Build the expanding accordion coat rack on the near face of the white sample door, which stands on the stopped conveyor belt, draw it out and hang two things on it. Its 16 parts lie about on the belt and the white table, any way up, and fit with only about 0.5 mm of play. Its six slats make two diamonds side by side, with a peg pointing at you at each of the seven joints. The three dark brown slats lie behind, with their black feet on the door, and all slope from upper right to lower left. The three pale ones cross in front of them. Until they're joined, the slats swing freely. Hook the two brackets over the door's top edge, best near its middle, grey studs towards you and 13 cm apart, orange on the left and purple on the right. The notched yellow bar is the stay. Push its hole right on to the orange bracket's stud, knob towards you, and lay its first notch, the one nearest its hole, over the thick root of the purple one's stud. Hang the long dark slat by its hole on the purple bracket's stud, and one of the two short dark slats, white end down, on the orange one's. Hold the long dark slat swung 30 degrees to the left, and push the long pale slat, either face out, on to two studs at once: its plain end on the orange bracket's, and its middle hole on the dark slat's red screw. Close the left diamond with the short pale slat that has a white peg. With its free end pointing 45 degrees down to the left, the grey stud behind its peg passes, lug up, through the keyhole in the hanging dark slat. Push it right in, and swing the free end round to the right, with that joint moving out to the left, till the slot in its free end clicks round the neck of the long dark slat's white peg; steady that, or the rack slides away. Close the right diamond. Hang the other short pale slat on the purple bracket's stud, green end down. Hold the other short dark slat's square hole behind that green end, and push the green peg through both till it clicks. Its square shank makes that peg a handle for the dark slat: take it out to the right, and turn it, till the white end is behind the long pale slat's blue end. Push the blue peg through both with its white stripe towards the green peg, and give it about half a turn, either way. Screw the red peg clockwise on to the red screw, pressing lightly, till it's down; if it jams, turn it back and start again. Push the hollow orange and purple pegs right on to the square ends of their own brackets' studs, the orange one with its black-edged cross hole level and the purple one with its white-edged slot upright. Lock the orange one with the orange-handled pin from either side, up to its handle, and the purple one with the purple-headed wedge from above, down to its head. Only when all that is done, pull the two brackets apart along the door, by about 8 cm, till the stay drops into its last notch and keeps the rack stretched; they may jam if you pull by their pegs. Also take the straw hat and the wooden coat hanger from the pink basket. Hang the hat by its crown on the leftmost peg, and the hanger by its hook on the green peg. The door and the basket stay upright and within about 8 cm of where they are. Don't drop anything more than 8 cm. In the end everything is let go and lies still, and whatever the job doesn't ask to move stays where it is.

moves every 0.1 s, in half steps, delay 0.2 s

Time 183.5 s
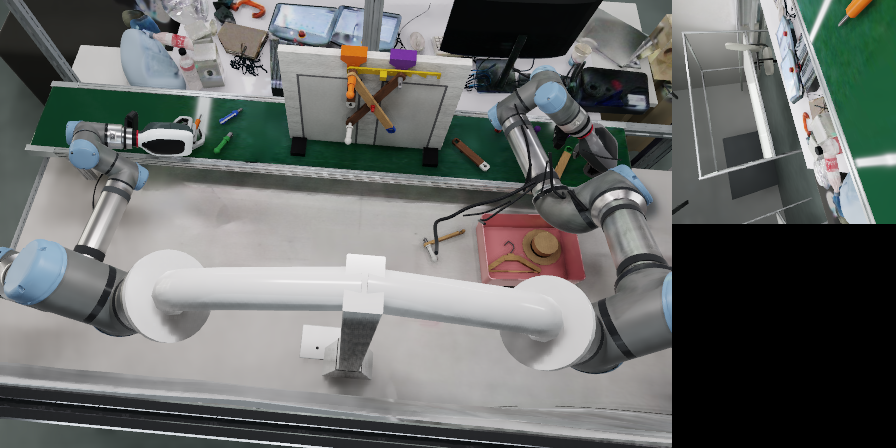C566 R703836457515587546586512450041 L381845487519574564596500472025

L500500500500500500505
L500498502502500500505
L500498500500500500505
L500500500500500500505
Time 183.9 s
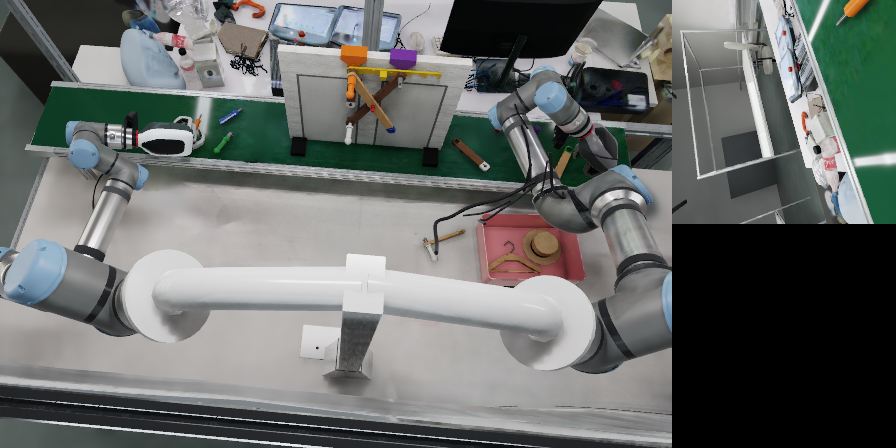C566 R703836457515587546586512450041 L381845487519574564596500472025

L498502500500500500505
L500500500500500500505
L500500500500500500505
L500500500500500500505
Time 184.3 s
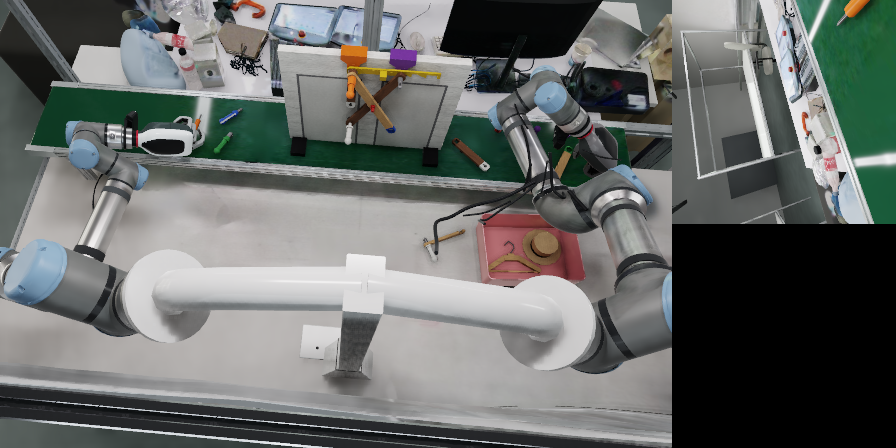C566 R703836457515587546586512450041 L381845487519574565596500471025

L502498500500500500505
L502498500500500500505
L500500500500500500505
L500500500500500500505
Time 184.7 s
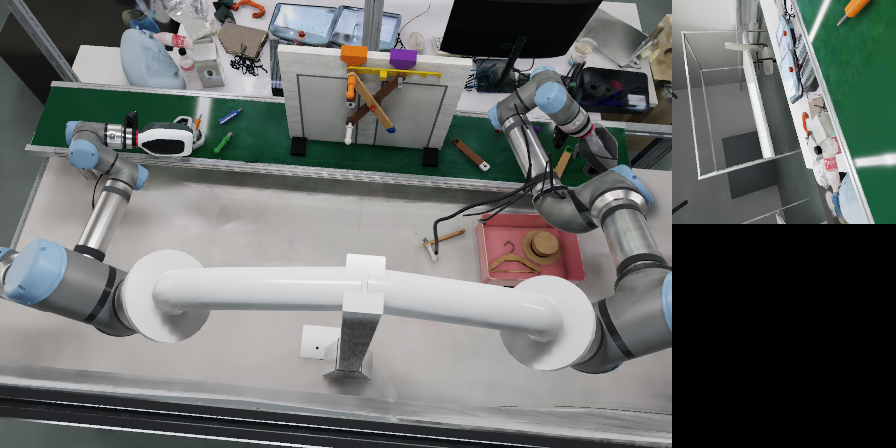C566 R703836457515587546586512450041 L381845487519574564596500472025

L500500500500500500505
L498502500500500500505
L500500500500500500505
L500500500500500500505
